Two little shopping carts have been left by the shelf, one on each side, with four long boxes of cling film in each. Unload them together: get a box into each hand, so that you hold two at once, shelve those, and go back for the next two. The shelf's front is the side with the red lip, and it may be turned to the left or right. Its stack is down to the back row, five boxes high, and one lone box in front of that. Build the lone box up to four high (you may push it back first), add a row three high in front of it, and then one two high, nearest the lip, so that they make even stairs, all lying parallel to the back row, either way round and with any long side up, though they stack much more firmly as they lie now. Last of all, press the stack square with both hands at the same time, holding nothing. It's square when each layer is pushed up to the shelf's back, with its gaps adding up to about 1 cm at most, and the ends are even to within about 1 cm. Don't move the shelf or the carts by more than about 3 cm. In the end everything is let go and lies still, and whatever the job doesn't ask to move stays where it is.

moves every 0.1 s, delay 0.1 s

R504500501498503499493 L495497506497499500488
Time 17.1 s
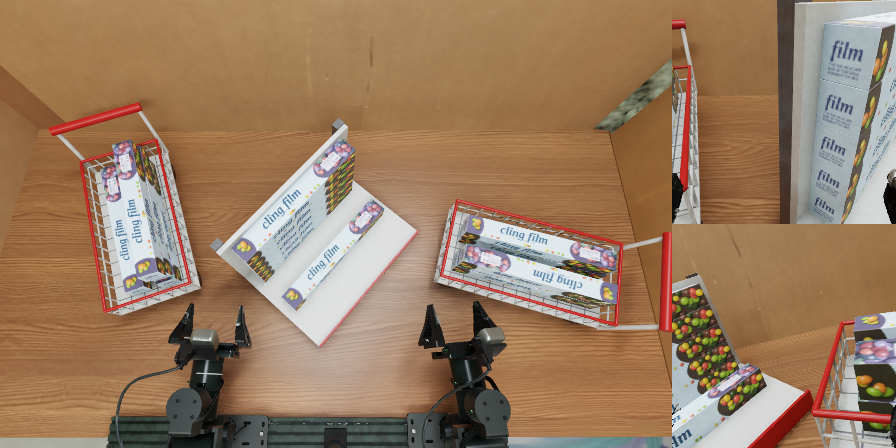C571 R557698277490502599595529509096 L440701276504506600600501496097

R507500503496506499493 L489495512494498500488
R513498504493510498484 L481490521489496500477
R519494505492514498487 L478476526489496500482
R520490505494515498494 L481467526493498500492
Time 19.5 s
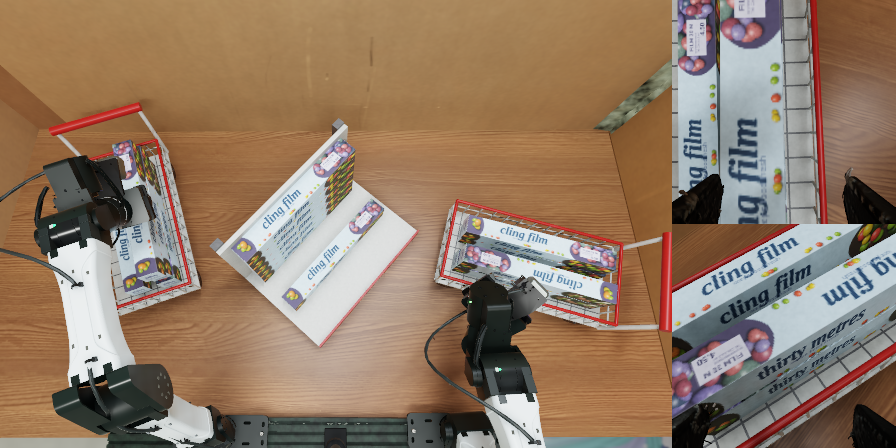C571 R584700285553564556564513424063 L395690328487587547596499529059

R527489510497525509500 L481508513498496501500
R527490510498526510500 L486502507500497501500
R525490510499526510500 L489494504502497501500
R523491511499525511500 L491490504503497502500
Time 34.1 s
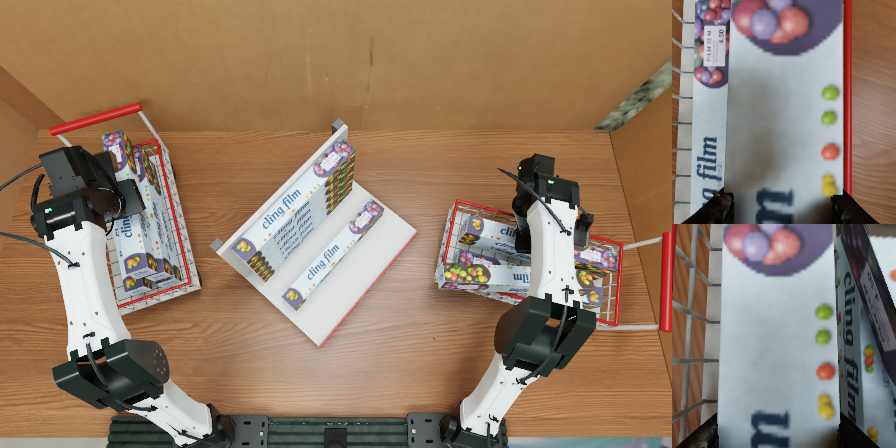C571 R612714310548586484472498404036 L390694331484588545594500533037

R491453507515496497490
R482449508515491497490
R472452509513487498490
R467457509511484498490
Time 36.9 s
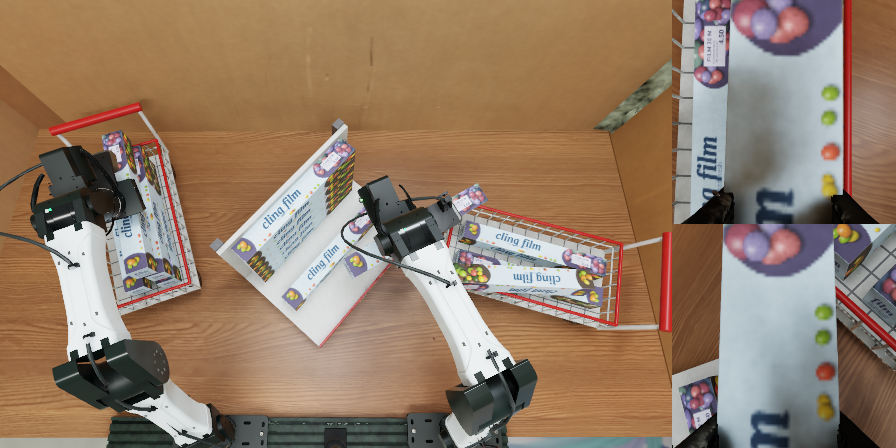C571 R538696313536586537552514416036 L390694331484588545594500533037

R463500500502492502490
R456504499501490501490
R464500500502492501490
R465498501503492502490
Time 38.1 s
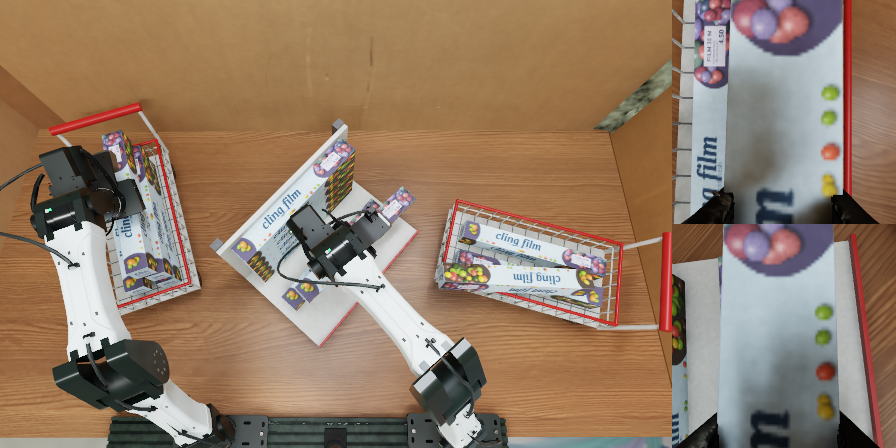C571 R509709311530586541571509430037 L390694331484588545594500533037

R480496504503496504490
R482496504504497504490
R483499503503497504490
R484501501502497503490
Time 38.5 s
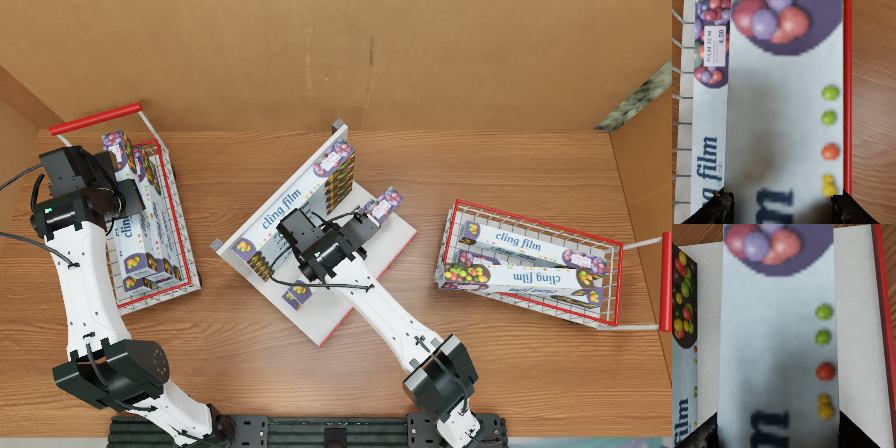C571 R506711311528586543572511431037 L390694331484588545594500533037

R486502500501497502490
R487503499500497501490
R487504499500497501490
R487503500501497502490
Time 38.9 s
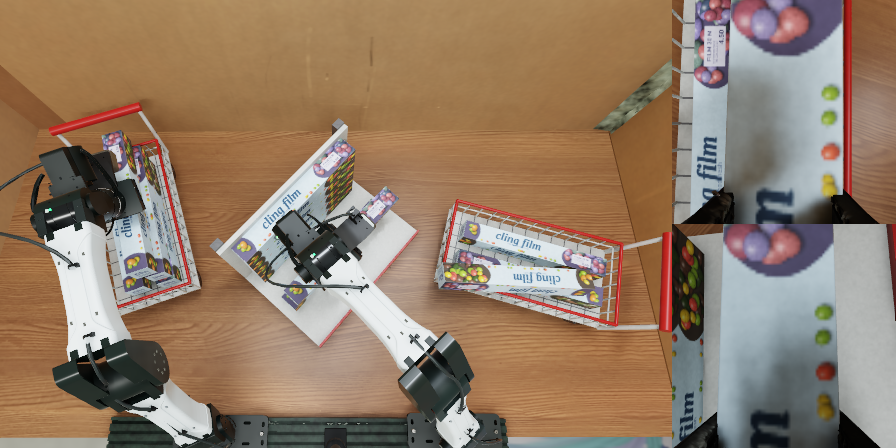C571 R503713312527586543573511432037 L390694331484588545594500533037

R488500500501497502490
R491498499
R493498499
R493497499
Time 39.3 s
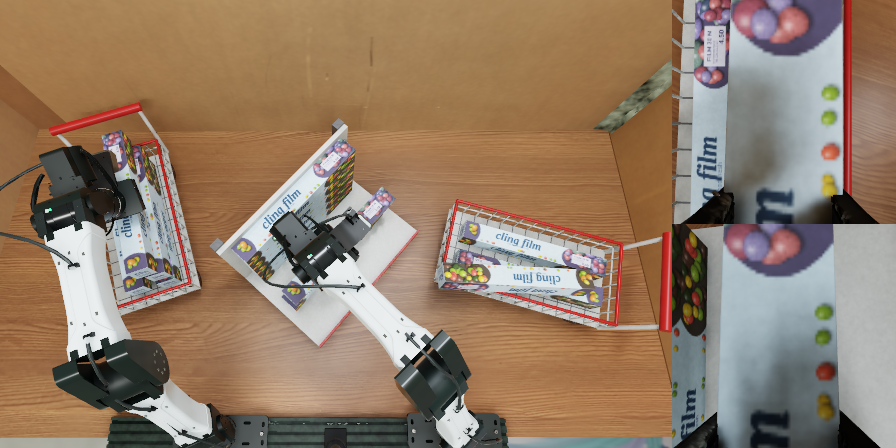C571 R502714312526586544573512433037 L390694331484588545594500533037

R493497499
R493497499
R493497499
R495497500
R496496501
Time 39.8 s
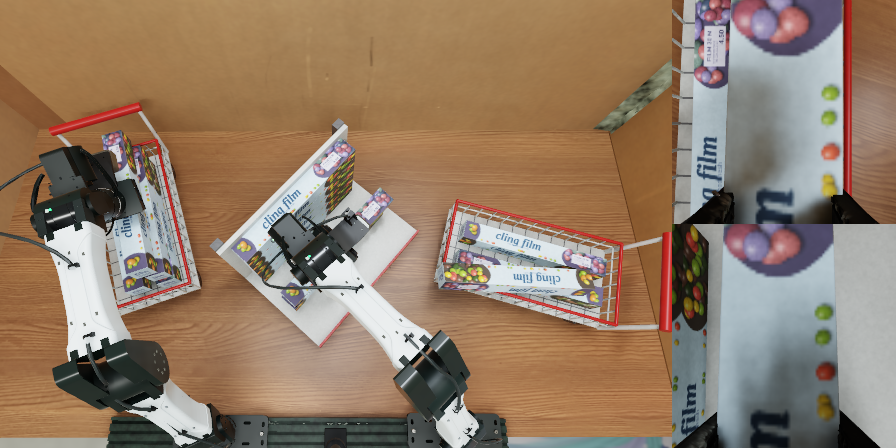C571 R501714311525586544574512433037 L390694331484588545594500533037

R498496502
R498496502
R498496502
R498497502
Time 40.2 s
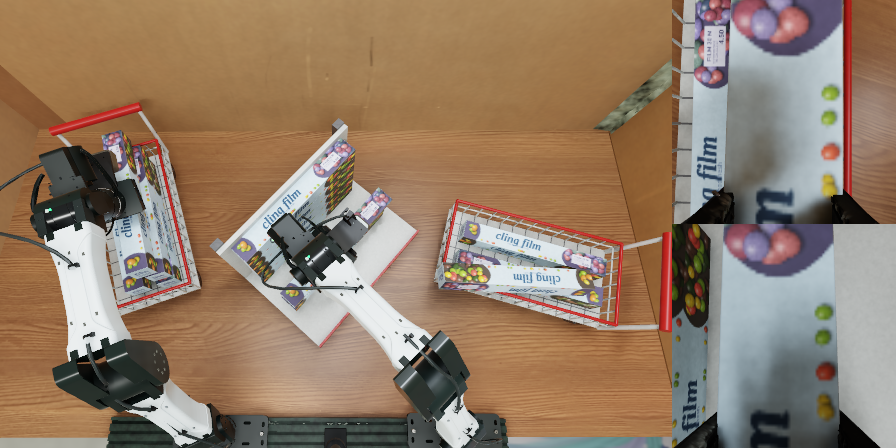C571 R501714312525586544574512434037 L390694331484588545594500533037

R499498501
hold
hold
R499508500501500500490
R498517500502500500490
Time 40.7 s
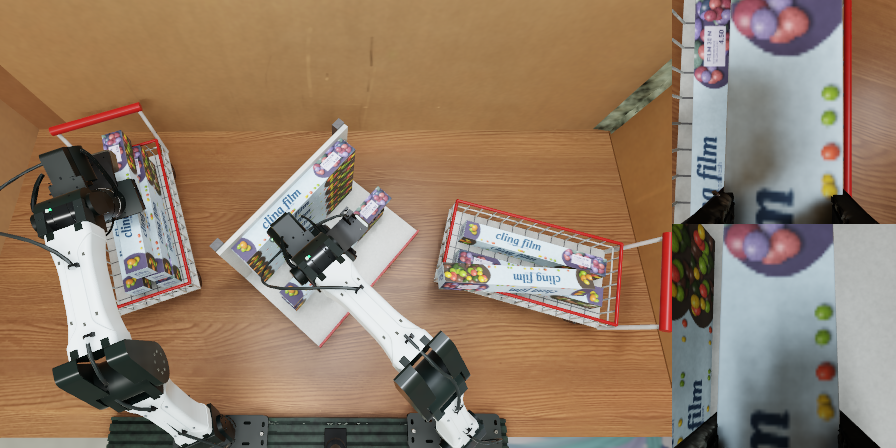C571 R500713313523586545574515434037 L390694331484588545594500533037

R501529497
R507537493498501496490
R508528494498501495490
R509518494498501495490
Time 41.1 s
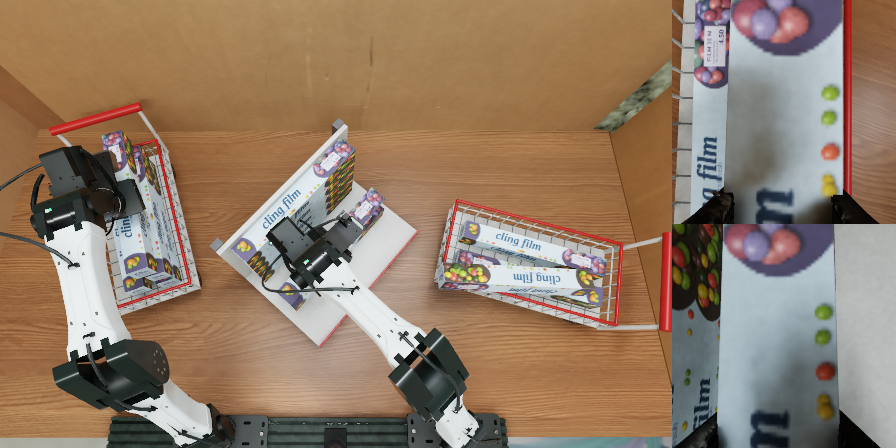C571 R498721313522586547574517435037 L390694331484588545594500533037

R508511495498501496490
R508507496499501497490
R508507496499501497490
R508507496499501497490
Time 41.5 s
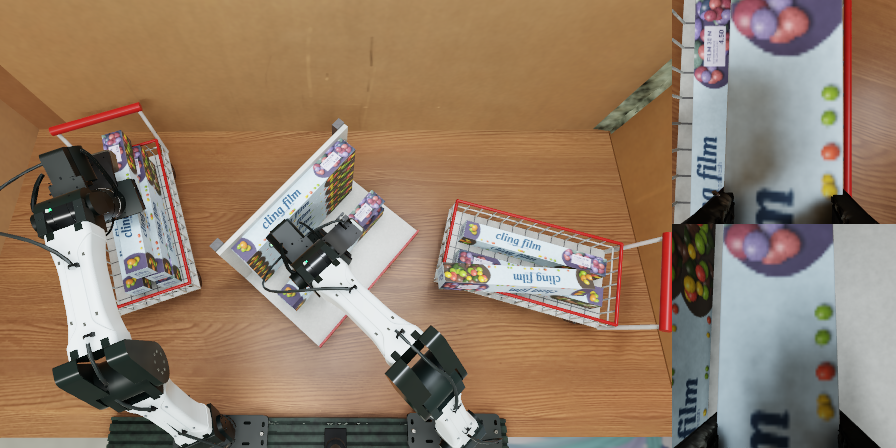C571 R498722312522586546575516435037 L390694331484588545594500533037

R507505497499501497539
R505503498500501498539
R503502498500501499529
R502502498
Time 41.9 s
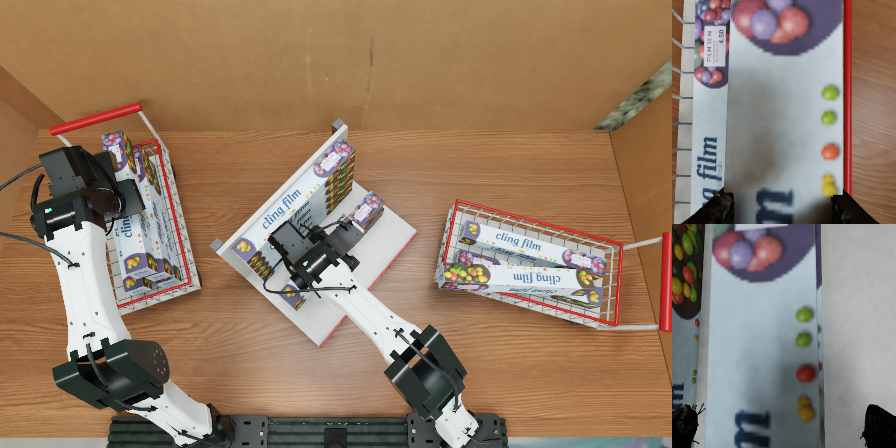C571 R500723312525585546575514435074 L390694331484588545594500533037

hold
hold
R499496501 L508494496500503500490
R498492502 L516487493501506500490
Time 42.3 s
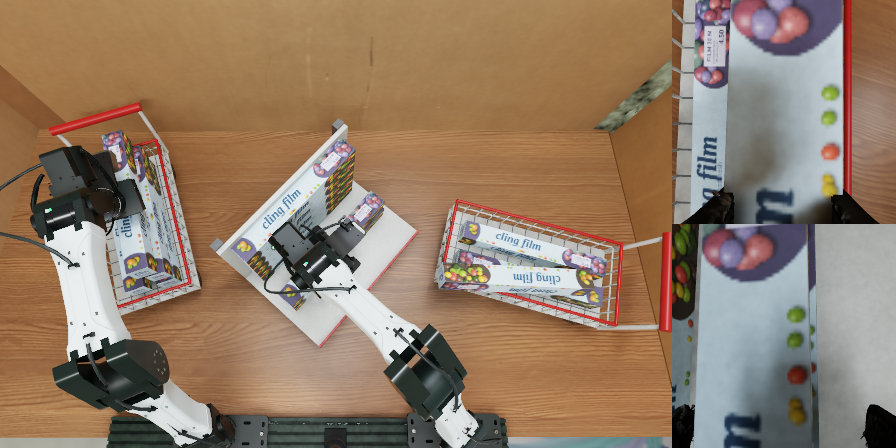C571 R500723312525585546574513435074 L390694331484588545594500533037

R498487503 L527480488501509501490
R497482504 L535476485501513501490
R496480504 L541476486501515501490
R496484504 L532486492500513500490
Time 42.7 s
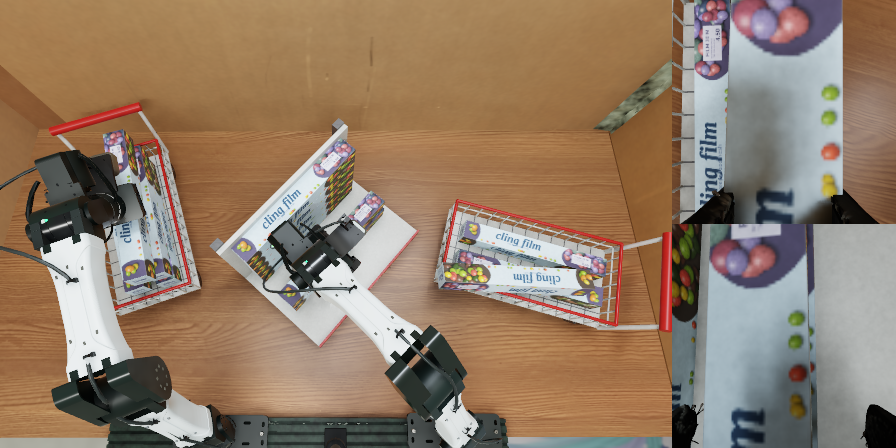C571 R500721312526585545574512434074 L397685326486586549597501526037

R497473504 L538485489500515500490
R497461503 L548482484500518499490
R504460503502501502500 L554479482500520500490
R512466502502503503500 L552476485502520500490
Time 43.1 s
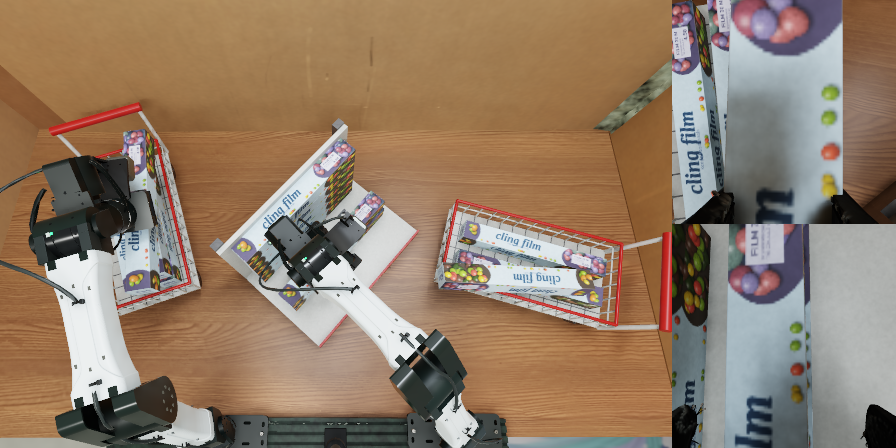C571 R500713312526585545575512434074 L409677320493586551599501512037

R521470498502504502500 L546480487502518500490
R518470500503503503500 L533492491499513499490
R528471499503505503489 L533495492499513499490
R538477495501507501489 L536493491499514499490
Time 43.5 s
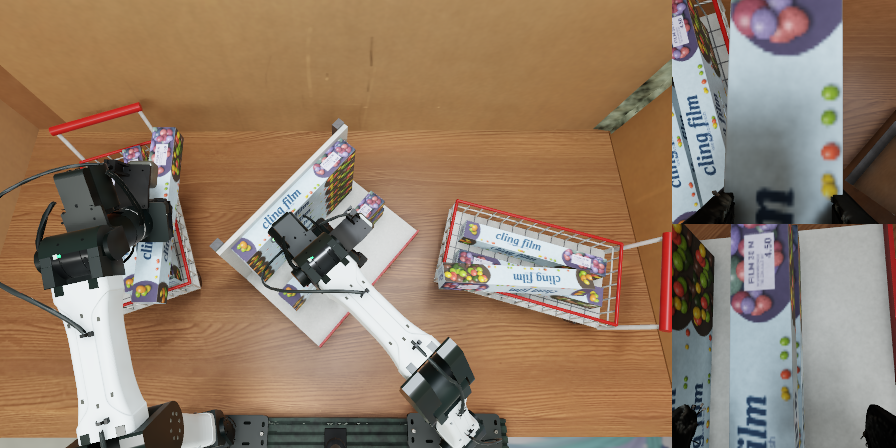C571 R504707310526585545573513433069 L420670316500584554600501498037

R546479493500508499495 L543488489500516500490
R537481495501506500500 L536489491501514500490
R537482495502506500500 L536488493501513499490
R541484492501507499500 L538489491501514499490
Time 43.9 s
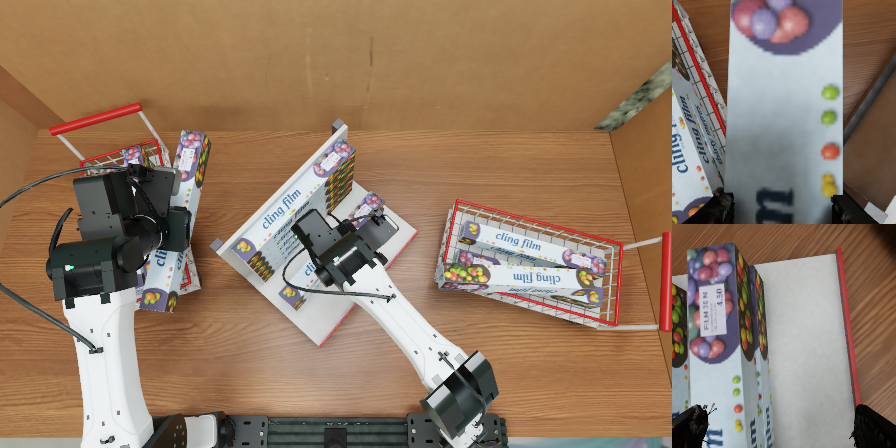C571 R516703308531585543568512428064 L431667311506584554599502486037

R547483492501508499500 L545487491501515499490
R538484494501506500500 L537486494503513499490
R537485494501506500500 L537487493503513499490
R540487492500506499500 L539489493502513500490
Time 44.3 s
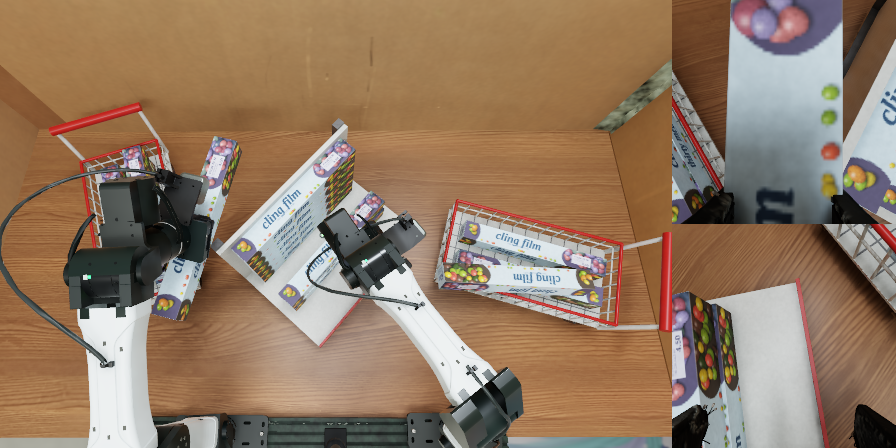C571 R528699306534585541562513423064 L442665308513584553597501474037

R547488491499507498500 L546491492502515500490
R538488493500505498500 L537492494501512500490
R538489492500505498500 L535495495501511500490
R540491490499506498500 L538499496501512500490
